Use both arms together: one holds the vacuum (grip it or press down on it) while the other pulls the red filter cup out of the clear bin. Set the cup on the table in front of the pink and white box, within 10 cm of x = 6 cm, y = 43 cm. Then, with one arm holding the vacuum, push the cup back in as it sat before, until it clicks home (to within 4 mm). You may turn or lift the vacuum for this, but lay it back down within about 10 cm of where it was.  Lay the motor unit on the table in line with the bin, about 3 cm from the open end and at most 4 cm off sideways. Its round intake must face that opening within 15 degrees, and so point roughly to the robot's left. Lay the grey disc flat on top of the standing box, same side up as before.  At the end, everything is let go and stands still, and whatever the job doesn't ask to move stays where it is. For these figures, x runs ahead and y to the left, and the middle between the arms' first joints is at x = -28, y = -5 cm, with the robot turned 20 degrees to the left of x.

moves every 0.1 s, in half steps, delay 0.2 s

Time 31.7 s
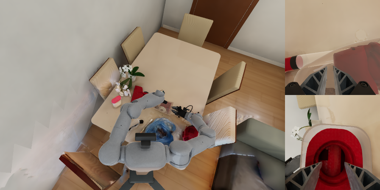C560 R575831409422529556515595472034e617757319 L552822423520591536586501449009e486726354

R478504518 L495530471491502503500
R483504515 L495530471491502503500
R488502512 L495528471491502504500
R488502510500500500495 L495528471491502504500
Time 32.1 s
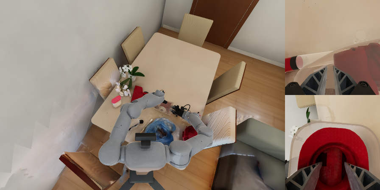C560 R571833412422529556515595472034e614759322 L552822423521591536586500449009e486727354

R486500512502500500495 L495528471491502503500
R490498508502500500493 L497530471491502503500
R497496504500500500495 L495530471491504503500
R500496502 L495530471491504503500
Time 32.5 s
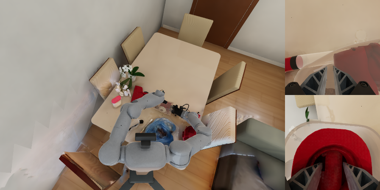C560 R569834414422529556516595472029e613760323 L552822423521591536586501449009e486727354

R502496502 L495530471491502504500
R502498502 L495530471493502505500
R502498502 L495530471493502505500
R502498502500500500475 L495530471491502503500
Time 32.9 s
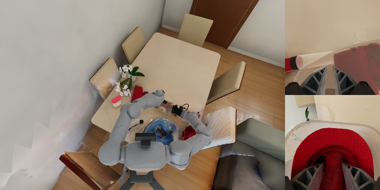C560 R568833414422529556516595472026e613760323 L552822423521591536586501449009e486727354

R502498502500500500475 L495528471491502503500
R500500502500500500482 L495528471491504503500
R500500502500500500482 L495528471491504504500
R500500500500502500482 L496528469491502504500
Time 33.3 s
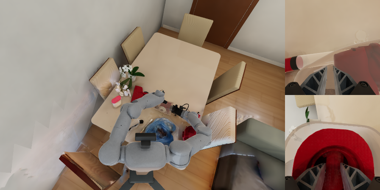C560 R569833414422529556516595472019e613760323 L552822423521591536586501449009e486727354

R500500500 L496528469491502504500
R500498500 L495528471491502503500
L495528471491504503500
L495528471491504504500
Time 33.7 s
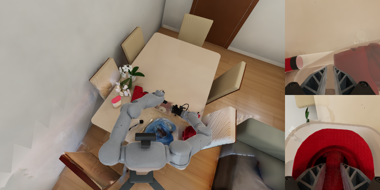C560 R569833414423529556516595472019e613760323 L552822423521591536586501449009e486727354

L495528471491502504500
L495528471491502504500
L495530471491502503500
L495530471491502503500
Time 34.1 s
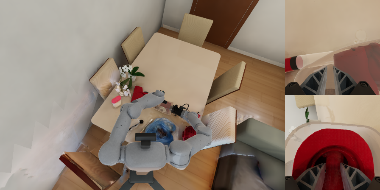C560 R569833414423530556516595472019e613760323 L552822423521591536586501449009e486727354

R513500496 L495532471491502503500
R526500491 L495530471491502504500
R535500486 L495530471491502504500
R533502484 L495530471491502503500
R534504482 L495530471491504503500
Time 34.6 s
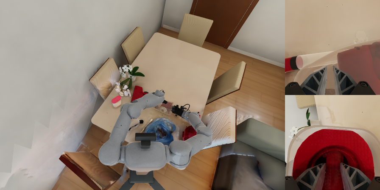C560 R571833413423529556515595472019e614760322 L552822423521591536586501449009e486727354

R536504482499498496490 L495530471491504503500
R538502480493496484490 L495530471491502504500
R542496481488494477490 L495530471491502504500
R546484482487494471490 L495532471491502504500
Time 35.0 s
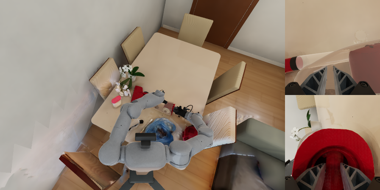C560 R579833410423534555520593470019e616757320 L552822423521591536586500449009e486727354

R548486480486492465490 L495532471491502504500
R557480480491494474490 L496530469491502503500
R563482477493496481490 L496530469491502503500
R570484472492498486490 L494530468491504504500
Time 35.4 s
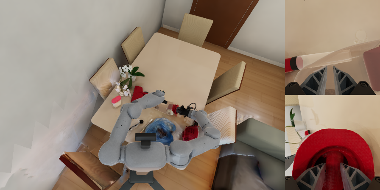C560 R587831407429552548538585464019e621749316 L552822423521591536586501449009e487727353

R570478472496498491490 L494528468491504504500
R567462469497500491490 L494528468491504504500
R557448464499500494490 L496528469491502504500
R529438440504504499490 L495530471491502504500
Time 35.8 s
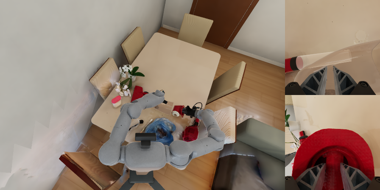C560 R600826401433559545546580462019e625743311 L552822423521591536586501449009e486727354

R507438418508508503490 L495530471491502504500
R479448403507506505490 L495530471491504503500
R461458401507506505490 L495530471491504503500
R442472416505502505490 L495530471491502503500
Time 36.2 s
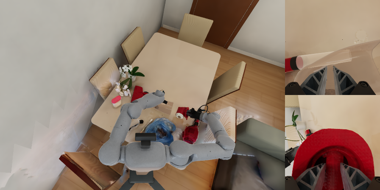C560 R603814390434557549544582464019e629733296 L552822423520591536586501449009e486727353

R435484431505500505490 L494530468491502504500
R434494449 L494530468491502504500
R436500458502498502490e496492467 L496530469491502504500
R418500469504500503490e496498475 L496528469491502504500
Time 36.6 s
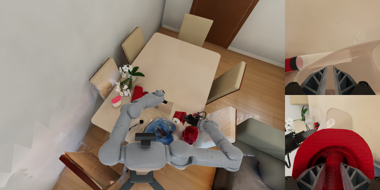C560 R591808376433551554540586468019e630725282 L552822423521591536586500449009e486727354

R401494476508502503490 L495528471491504504500
R389494482507502505490 L495528471491504503500
R394502489503502505490 L495528471491502503500
R408504493501500504490 L495528471491502504500
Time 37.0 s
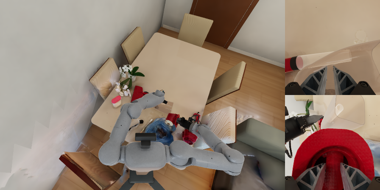C560 R572806371434547559538588472019e629724278 L552822423521591536586501449009e486727353

R421504498502500502490 L495528471491502504500
R414508505502502502490 L495528471491502504500
R397508508501502504490 L495530471491502503500
R382510509501500504490 L495530471493502503500
